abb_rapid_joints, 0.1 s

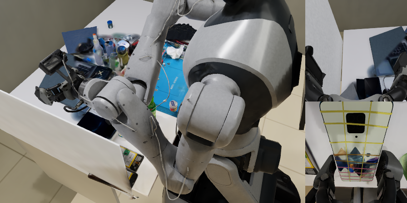R joints 17 -115 -42 -79 112 50 -1, 253 136 13, 0 0 -100, 6 -100 0, 73. L joints 78 -86 -94 -139 81 -1 -64, 479 249 339, 97 -5 -23, -5 -100 0, 121. Camera -18 567 868, 27 -56 -78, -90 -44 0
T_ROB_R: MoveAbsJ [16.8,-115.0,-41.8,-78.6,112.2,49.9,-1.4], vmax, fine, tool0;
T_ROB_R: g_MoveTo 73.0;
T_ROB_L: MoveAbsJ [78.3,-86.1,-93.8,-138.8,81.2,-0.9,-64.3], vmax, fine, tool0;
T_ROB_L: g_MoveTo 120.6;

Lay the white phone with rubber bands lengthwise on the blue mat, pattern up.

T_ROB_R: MoveAbsJ [17.3,-114.8,-41.5,-79.1,112.6,50.0,-1.7], vmax, fine, tool0;
T_ROB_R: g_MoveTo 57.8;
